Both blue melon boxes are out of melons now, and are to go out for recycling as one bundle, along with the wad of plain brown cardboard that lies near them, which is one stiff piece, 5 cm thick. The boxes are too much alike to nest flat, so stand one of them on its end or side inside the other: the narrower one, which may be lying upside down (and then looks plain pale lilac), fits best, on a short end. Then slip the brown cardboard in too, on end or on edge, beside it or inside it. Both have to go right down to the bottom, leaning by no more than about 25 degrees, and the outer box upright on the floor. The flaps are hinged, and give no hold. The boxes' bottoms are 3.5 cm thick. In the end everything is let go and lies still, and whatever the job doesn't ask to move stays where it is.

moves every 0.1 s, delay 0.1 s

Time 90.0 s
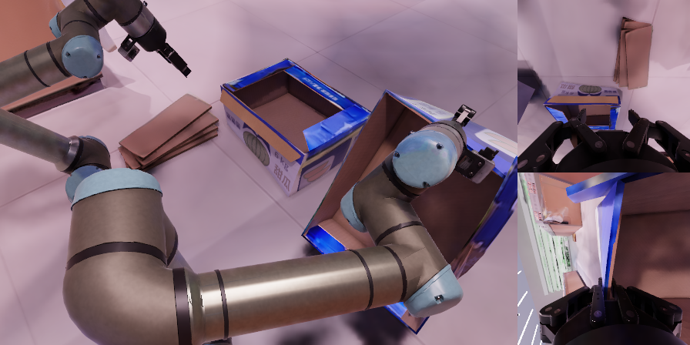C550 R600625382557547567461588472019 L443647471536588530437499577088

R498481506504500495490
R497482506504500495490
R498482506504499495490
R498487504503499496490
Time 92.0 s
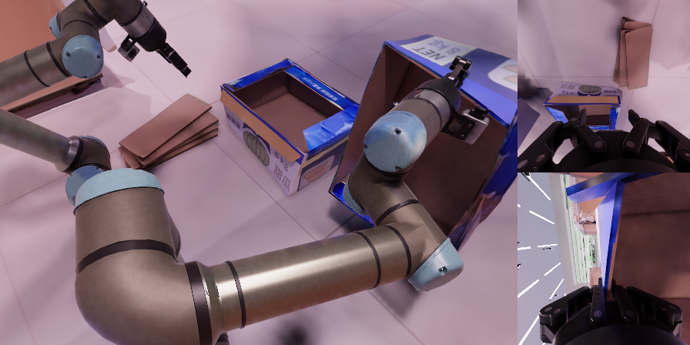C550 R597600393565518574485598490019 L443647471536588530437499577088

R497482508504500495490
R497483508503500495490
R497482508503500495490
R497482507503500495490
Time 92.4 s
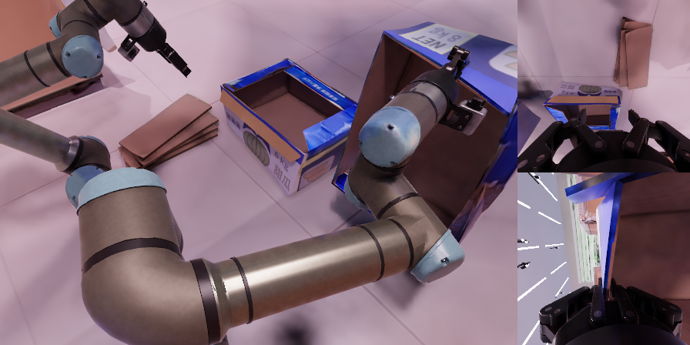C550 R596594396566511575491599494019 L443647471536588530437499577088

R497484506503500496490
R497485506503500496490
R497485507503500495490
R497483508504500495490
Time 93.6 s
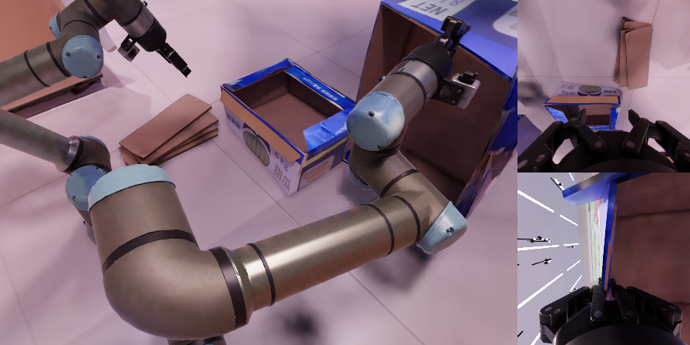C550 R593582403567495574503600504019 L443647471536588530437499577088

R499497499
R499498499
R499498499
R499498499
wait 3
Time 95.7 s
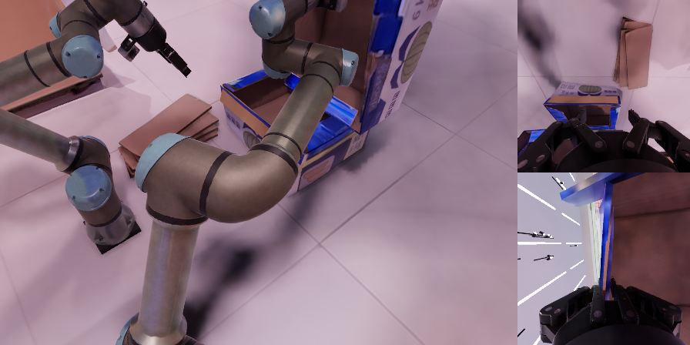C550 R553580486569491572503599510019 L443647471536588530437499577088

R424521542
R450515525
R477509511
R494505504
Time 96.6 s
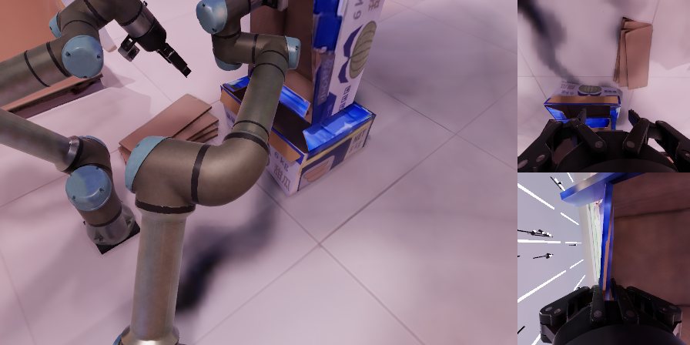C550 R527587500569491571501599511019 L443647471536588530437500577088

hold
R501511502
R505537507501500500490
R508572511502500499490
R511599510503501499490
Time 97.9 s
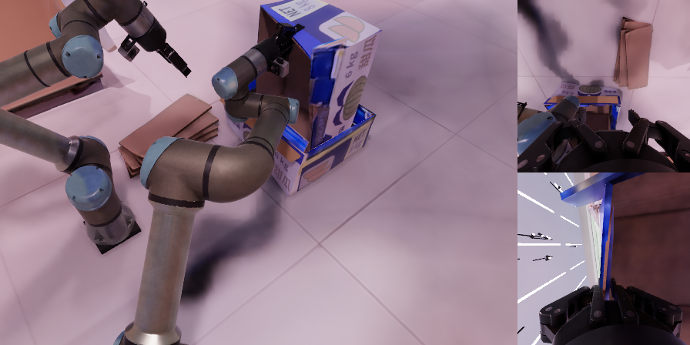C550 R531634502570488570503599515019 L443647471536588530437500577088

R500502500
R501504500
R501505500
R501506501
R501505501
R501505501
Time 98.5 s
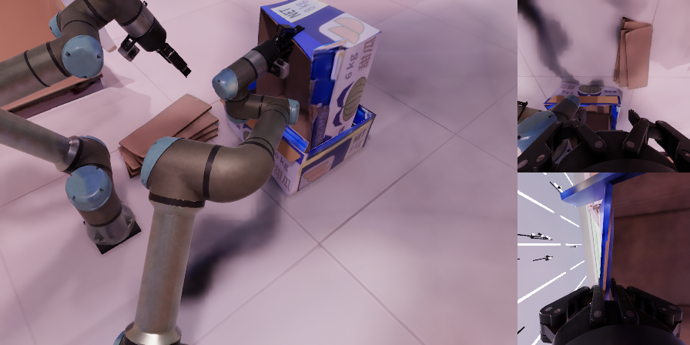C550 R531635502570488570502599515019 L443647471536588530437500577088

R501503500
R500503500
R500503500
R500504500
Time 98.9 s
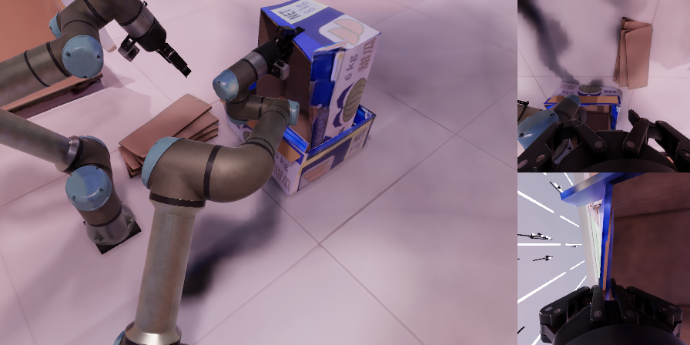C550 R532636502570488570503599515019 L443647471536588530437500577088

R501504500
R501504500
R501504500
R501504500
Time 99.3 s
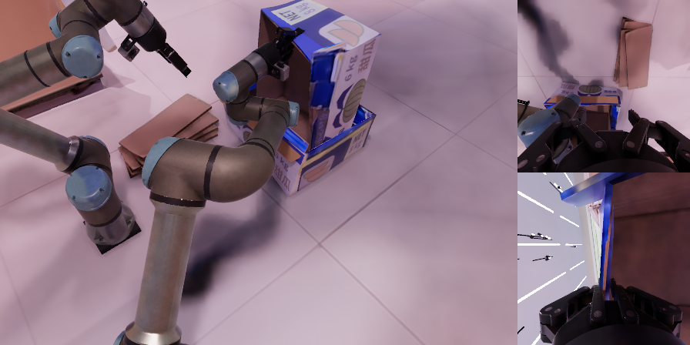C550 R532637502570488570503599515019 L443647471536588530437500577088

R500504500
R501504501
R501504500
R501504501
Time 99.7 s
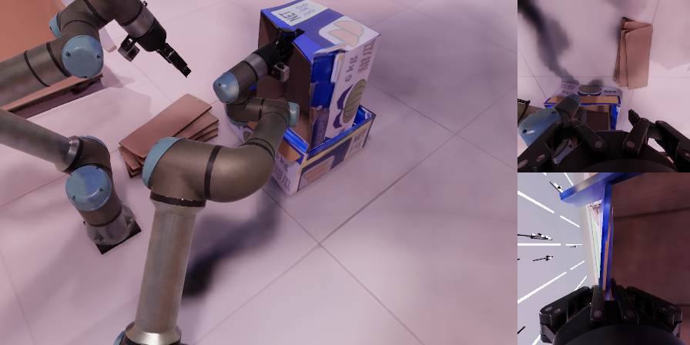C550 R532637502570487570503599515019 L443647471536588530437500577088

R501503500
R501503500
R501503500
R501503500
R501503500
R501503500
R501503500
R501503500
R501503500
R501503500
R501503500
R501503500
R501503500500500500540
R501503500500500500540
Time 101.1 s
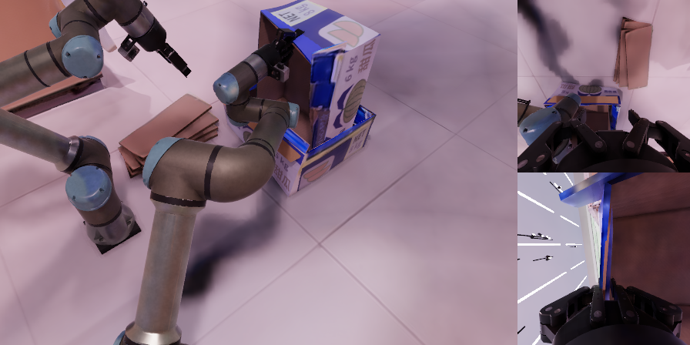C550 R532638502570487570503599515019 L443647471536588530437499577088

R501502501500500500540
R500502501500500500532
R500501501500500500518
R500500500500500500505
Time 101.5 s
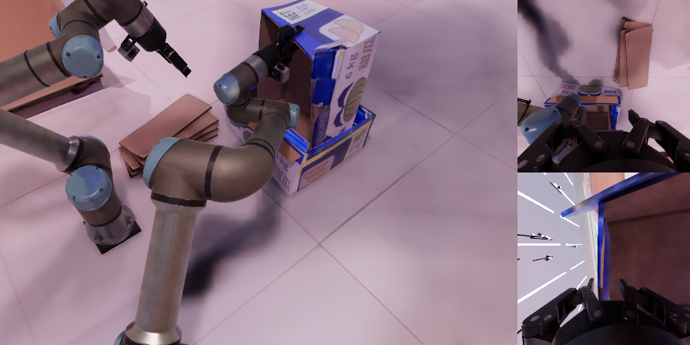C550 R532638502570487570503599515058 L443647471536588530437499577088

hold
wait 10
R491501492
R471504473
R454508455
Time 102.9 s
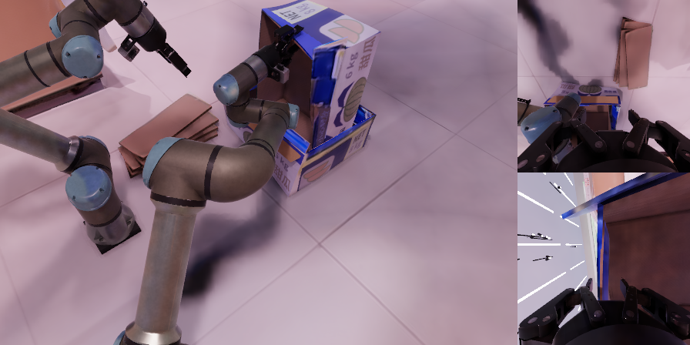C550 R530639501570487570503599515060 L443647471536588530437499577088

R457507455
R477504474
R493501492
hold
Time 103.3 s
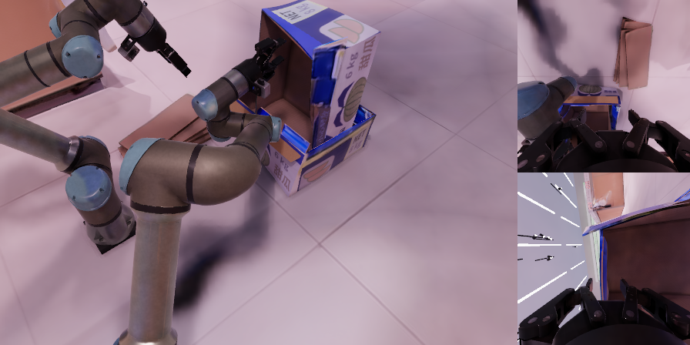C550 R518641488570487570503599515060 L443647471536588530437499577088

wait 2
L500502502
L500509510499498502500
L499520521497496504500
L497533533494494506500
L492544543492492506500
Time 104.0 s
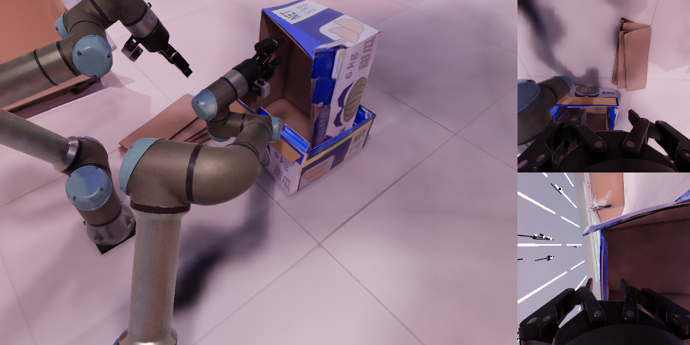C550 R518641488570487570503599515060 L442651475532590529434499575088

L484555552490490506500
L474565559489488506500
L462573563487488505500
L449581563486487504500
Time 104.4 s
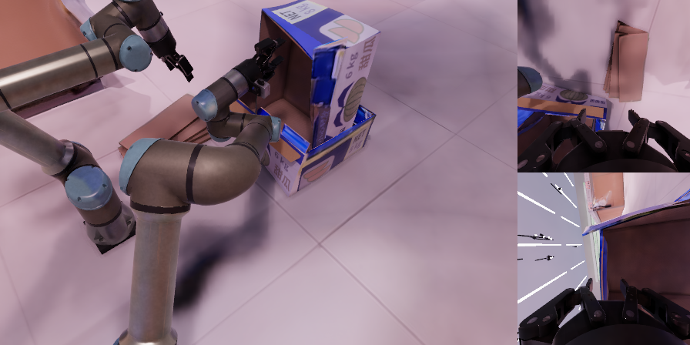C550 R518641488570487570503599515060 L436671494522595521425503566088

L436586559484486502500
L426589552484485499500
L418589542485485497500
L414588530486485495500
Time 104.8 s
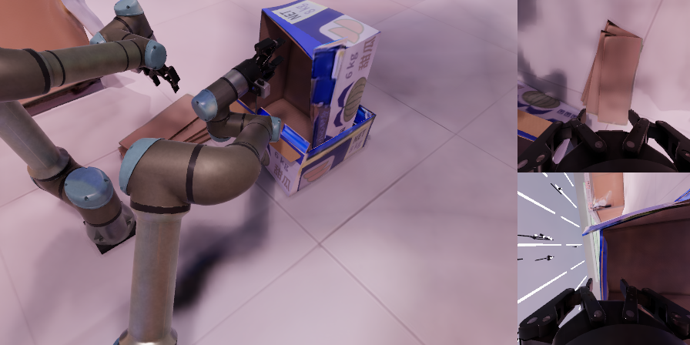C550 R518641488570487570503599515060 L413701515518598506415513550088

L415583518488485494500
L420576508489486493500
L429566500491488493500
L442554495493490494500
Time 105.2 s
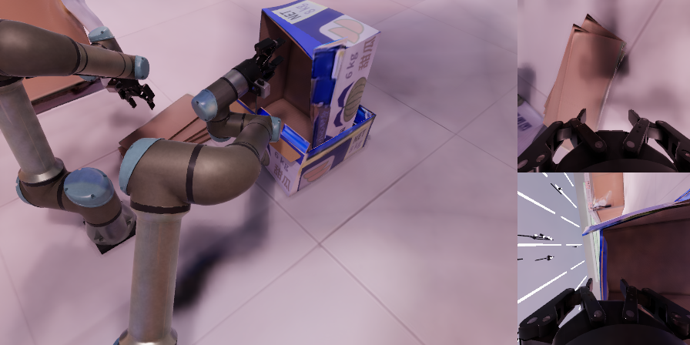C550 R518641488570487570503599515060 L380733521526596494408527529088

L457540493496492495500
L474525494498495497500
L488511497499498498500
L498503499
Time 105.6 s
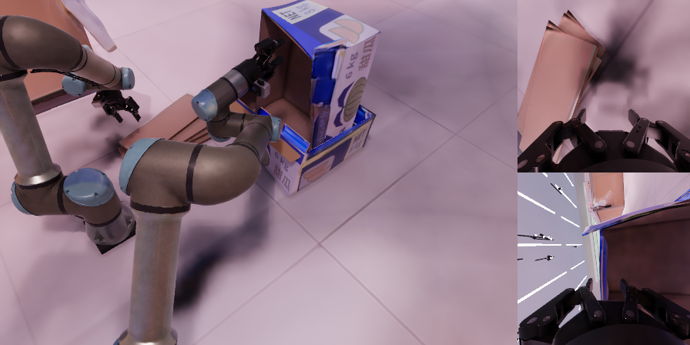C550 R518641488570487570503599515060 L368743519531595493408532522088

hold
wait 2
R499501501499500499500
R496504503496498497500
R491509507492496495500
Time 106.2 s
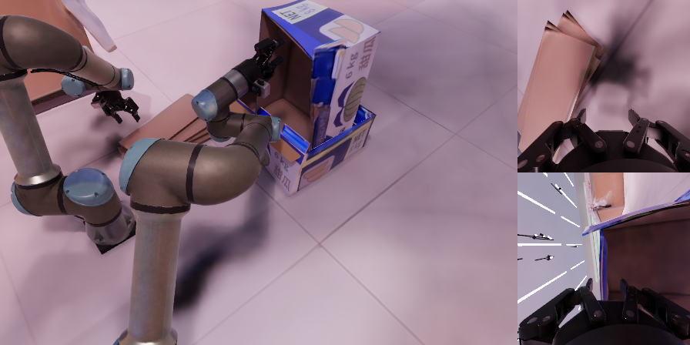C550 R518641489570487571503599515060 L368744519532595493408532521088

R485515510487494492500
R480518513483493489500
R474523514479490486500
R469528515477488483500
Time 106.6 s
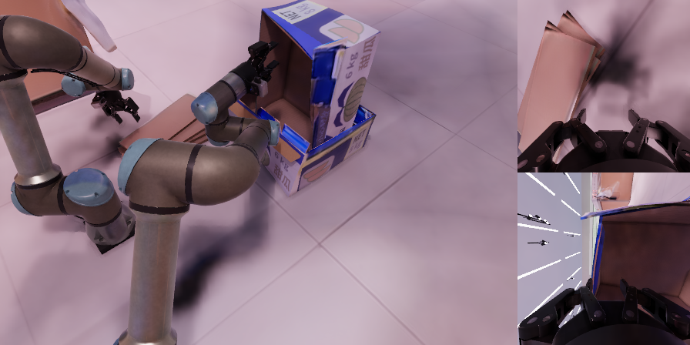C550 R512647493563493577514599498060 L368744519532595493408533521088

R464533514475486481500
R459538513475484479500
R455542510474481478500
R453545506474479477500
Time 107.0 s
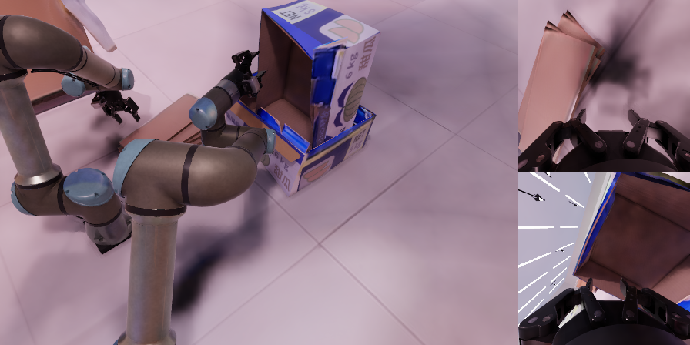C550 R499660498548505588539588474060 L368744519532595493408533521088

R450547502475478476500
R448548497477476476500
R446548493479475476500
R446548488481473477500
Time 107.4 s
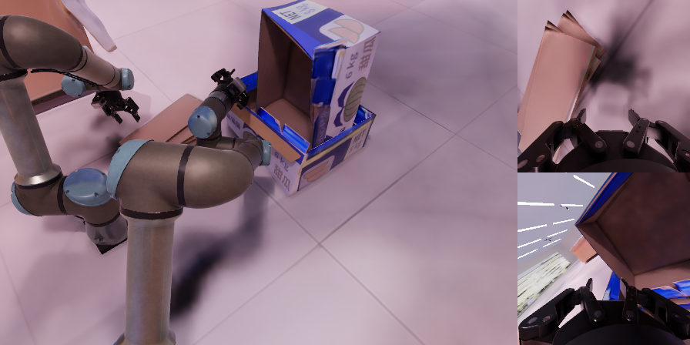C550 R481678499526523594571562466060 L368744519532595493408533521088

R446546484483473479500
R448544479485473481500
R450540477487474482500
R453536475490475484500
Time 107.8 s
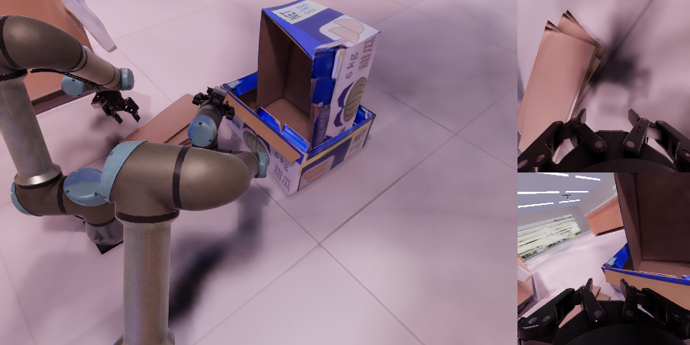C550 R462695493502539592592534483060 L368744519532595493408533521088

R457531475492476486500
R462527475494479489500
R468522477495481490500
R474517480497485493500
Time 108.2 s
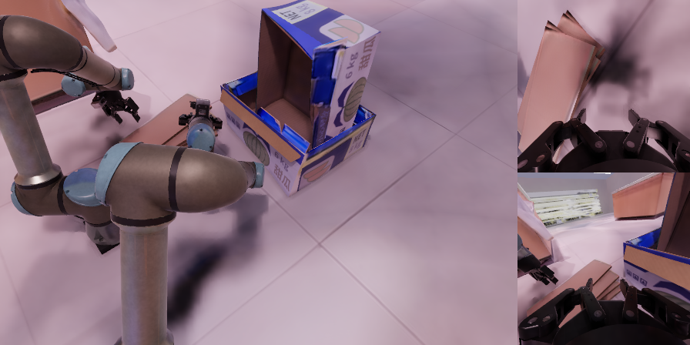C550 R447706484484549586598518509060 L368744519532595493408533521088

R481511485498488495500
R488507491499493498500
R495502496499497499500
R499500498
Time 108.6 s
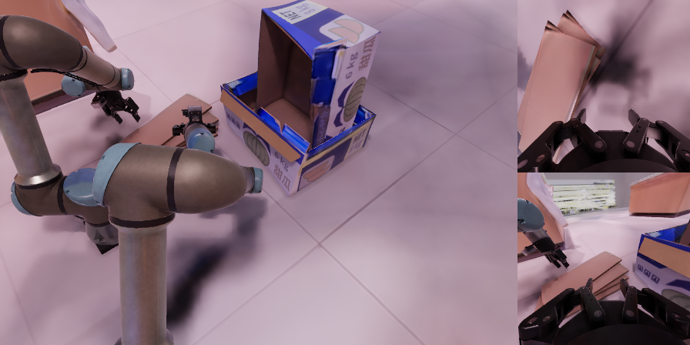C550 R440711480475552582597512522060 L368744519532595493408533521088

hold
hold
hold
hold
hold
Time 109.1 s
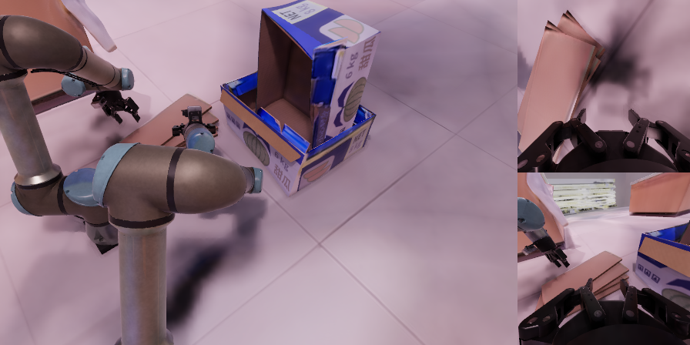C550 R440711479475553581597512522060 L368744519532595493408533521088

hold
R496508499500497499500
R485528497499490496500
R471554492498481492500
R460573487498474491500
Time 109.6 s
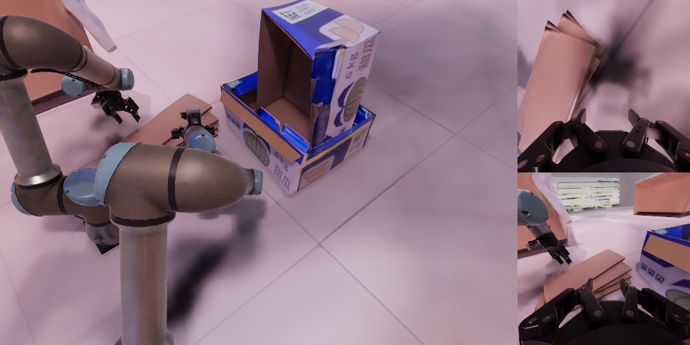C550 R436719478469555578595508532060 L368744519532595493408533521088

R457576482499472491500
R462567481500475494500
R474545485500483496500
R488522493500492498500
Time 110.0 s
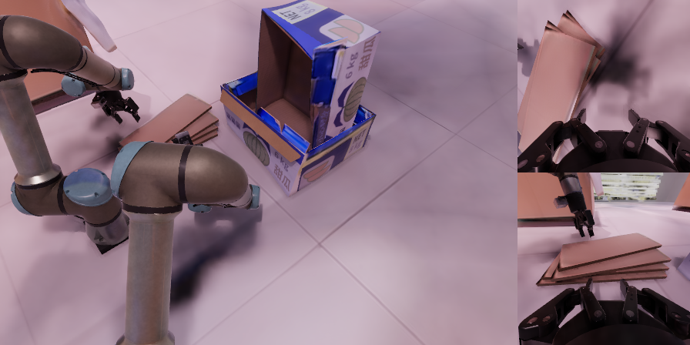C550 R422742472452559565581501559060 L368744519532595493408533521088

R497506499
R500502501
hold
hold
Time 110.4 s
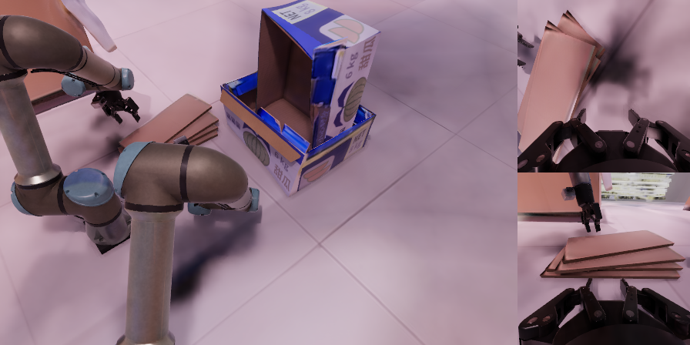C550 R421744471451559564580500560060 L368744519532595493408533521088

hold
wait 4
R499501502500500500460 L501501499500500500481
R498502504500500500460 L503502497500500500481
R498502503500500500460 L503502497500500500481
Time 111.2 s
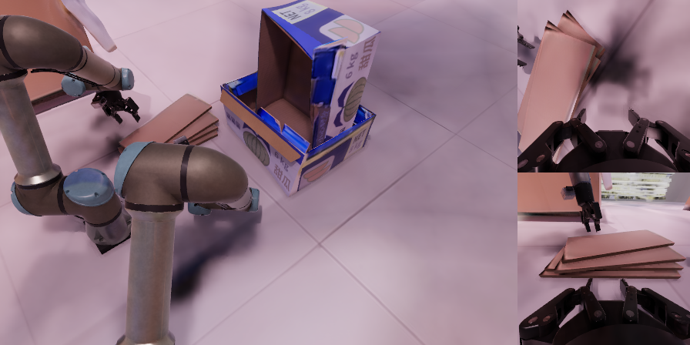C550 R421744472451559564580500560051 L368744519532595493408533521080

R497502503500500500460 L503502498
R497502503500500501473 L502501499
R497502503500500501480 L503502498
R498502503500500500493 L503502497
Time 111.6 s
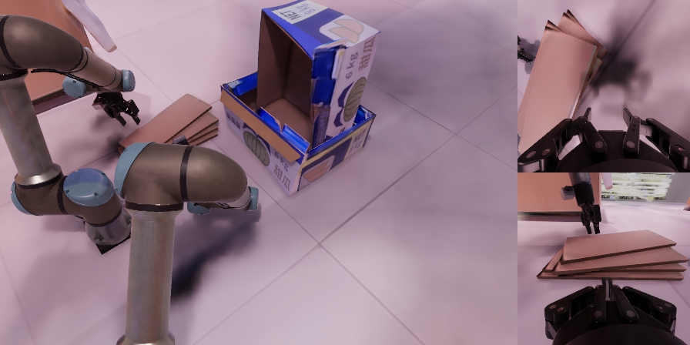C550 R420745473451559564580500561003 L369745518532595493408533521069

R498501503 L503501498
R497501503 L502501498
R498501502 L502500499
R498502502 L502500499
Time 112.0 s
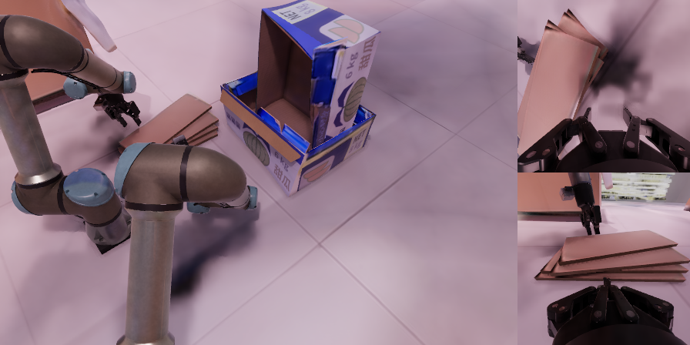C550 R420745474451559564580500561000 L370746517532595492408533521069

R499502502 L502500499
R498502502 L502500499
R498501502 L502500499
R498501502 L502500499
